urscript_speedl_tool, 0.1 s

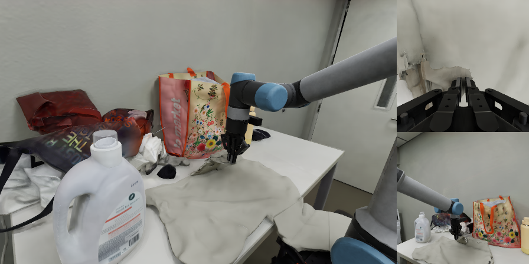R 149 317 662, 0 100 0, 57 0 -82, 6. Camera 446, 3 32 95, 100 -8 0

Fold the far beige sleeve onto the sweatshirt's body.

speedl(in_tool([0.000, -0.002, 0.006, 0.00, 0.00, 0.00]), a=5)
rq_move(255)
